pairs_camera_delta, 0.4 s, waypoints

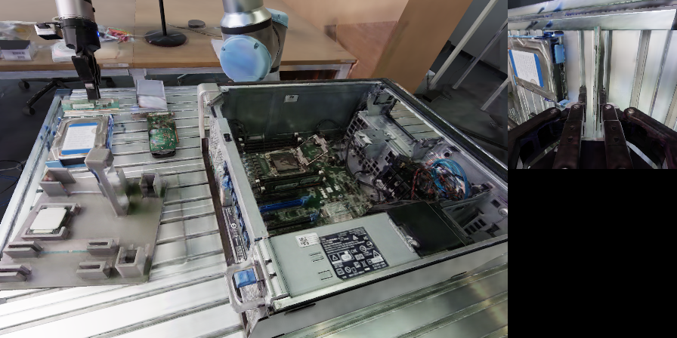R -420 -194 647, 6 97 23, -31 -20 93, 15. Camera 418, 12 -68 -72

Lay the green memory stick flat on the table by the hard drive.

position x=-3 y=-7 z=+7
